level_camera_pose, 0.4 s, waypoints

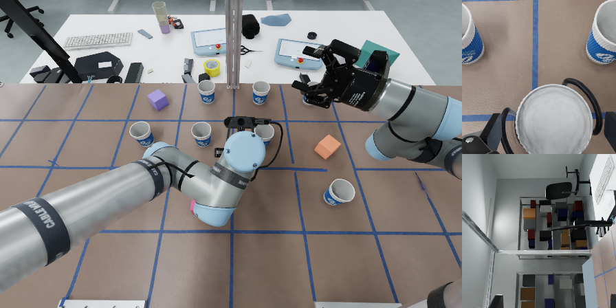R 154 307 404, -87 0 50, 0 100 0, 87. L 25 587 338, 1 87 50, 100 0 -2, 88. Camera 734, 0 87 49, 100 0 0
R538577351413500550500600500087 L506647335501587550600500498088

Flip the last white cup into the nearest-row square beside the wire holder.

L506647335500587550600500498062
